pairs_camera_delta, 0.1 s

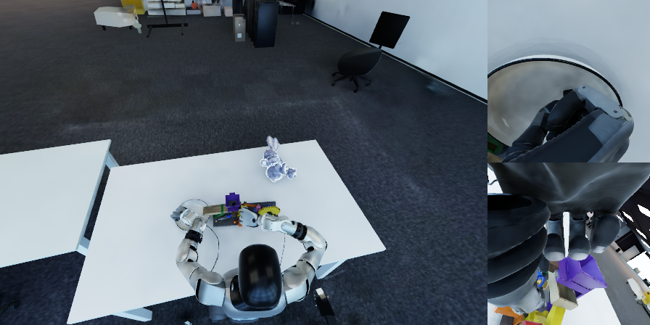R 17 246 926, -1 14 99, 100 5 0, 24, tips 6 -78 134, 6 -115 133, 13 -77 86, 27 -80 86, 39 -82 70. L -299 278 1052, 12 47 87, -86 -39 33, 18, tips 9 77 132, 5 108 131, 10 78 86, 25 81 82, 38 84 71. Camera 1011, 2 -66 -75

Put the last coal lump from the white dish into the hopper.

R: position x=+0 y=+0 z=+0 grip=+4 thumb thumb_x=+0 thumb_y=-1 thumb_z=+0 index index_x=+0 index_y=+1 index_z=+0 middle middle_x=+0 middle_y=+0 middle_z=+0 ring ring_x=+0 ring_y=+0 ring_z=+0 | L: position x=+1 y=+3 z=+7 rotation rx=-0.2 ry=+0.4 rz=-0.2 grip=+3 thumb thumb_x=+0 thumb_y=+0 thumb_z=+0 index index_x=+0 index_y=+0 index_z=+0 middle middle_x=+0 middle_y=+0 middle_z=+0 little little_x=+0 little_y=+0 little_z=+0
